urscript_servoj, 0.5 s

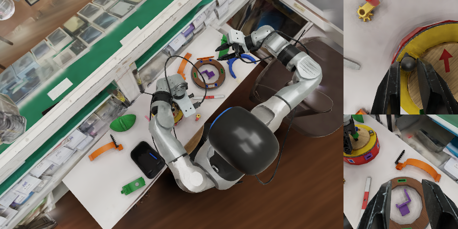R joints 24 -97 -16 5 72 3 60, 269 -258 195, 50 65 -58, 79 -61 0, 31. L joints -101 7 -109 49 -22 -57 -76, 235 -36 68, -24 6 -97, 23 97 1, 15. Camera 82 155 919, 18 -16 -97, -67 -74 0
servoj([0.4103, -1.7015, -0.2816, 0.0857, 1.2508, 0.0591, 1.0414]) # right
rq_move(158) # right
servoj([-1.7677, 0.1164, -1.9086, 0.8630, -0.3813, -1.0007, -1.3188]) # left
rq_move(208) # left

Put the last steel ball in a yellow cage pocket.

rq_move(157) # right
servoj([-1.7736, 0.1177, -1.9192, 0.8606, -0.3845, -0.9995, -1.3086]) # left
rq_move(162) # left
